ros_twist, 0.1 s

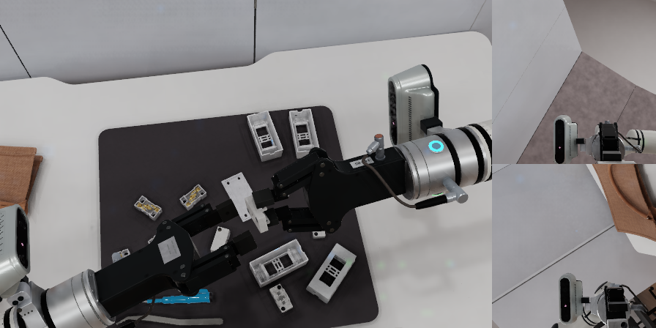R 291 -13 301, -14 99 -7, -48 -13 -87, 20. L 276 24 296, 32 -94 13, -83 -22 51, 49. Camera 92 34 789, 45 -6 -89, -13 -99 0

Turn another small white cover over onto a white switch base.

right_twist: {linear: {x: 0.000, y: 0.000, z: 0.000}, angular: {x: 0.00, y: 0.00, z: 0.00}}
right_gripper: {position: 0.000}
left_twist: {linear: {x: 0.006, y: -0.025, z: 0.007}, angular: {x: 0.00, y: 0.00, z: 0.00}}
left_gripper: {position: 0.050}
